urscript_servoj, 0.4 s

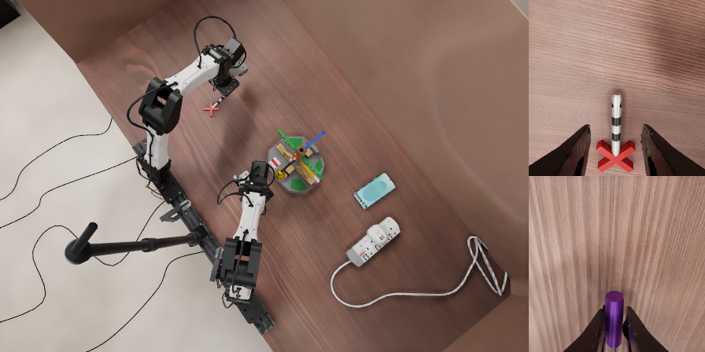R joints 46 108 67 -49 1 -48, 229 -20 23, 0 -2 -100, 100 4 0, 11. L joints 17 117 88 -61 0 8, 367 370 58, -1 0 -100, 17 -98 0, 38. Camera 181 -132 1406, 8 12 -99, 81 -58 0
servoj([0.8014, 1.8923, 1.1735, -0.8565, 0.0108, -0.8383]) # right
rq_move(226) # right
servoj([0.2905, 2.0416, 1.5386, -1.0699, -0.0014, 0.1431]) # left
rq_move(155) # left

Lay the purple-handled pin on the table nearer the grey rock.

servoj([0.8133, 1.9038, 1.1538, -0.8107, -0.0170, -0.8173]) # right
rq_move(255) # right
rq_move(156) # left
